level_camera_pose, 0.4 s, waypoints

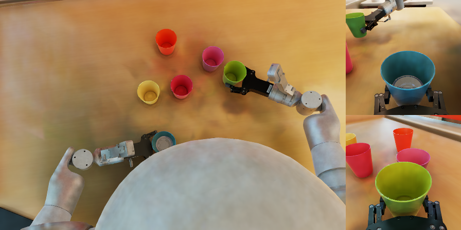R 216 870 311, -86 25 44, 46 0 89, 63. L -36 875 71, 94 27 21, 22 -1 -98, 62. Camera 925, 0 98 20, 100 0 0
R554718328414525544546500589063 L491719268594527521522499402062

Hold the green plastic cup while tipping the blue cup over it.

R554716327414525544545500589046 L491717268594526521522500402046
